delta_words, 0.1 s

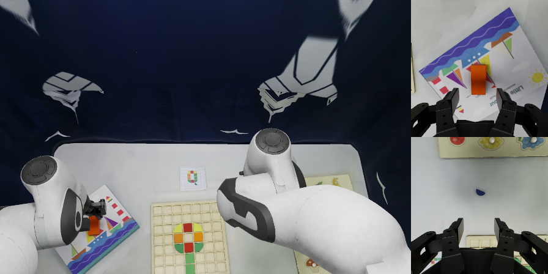R 136 982 346, 0 100 0, 8 0 -100, 45. L -323 989 288, 1 100 1, -99 1 -13, 54. Camera 1103, 0 88 48, 100 0 0

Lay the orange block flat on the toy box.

R right 0 close 1 L up 32 near 2 tipaway 0 open 1
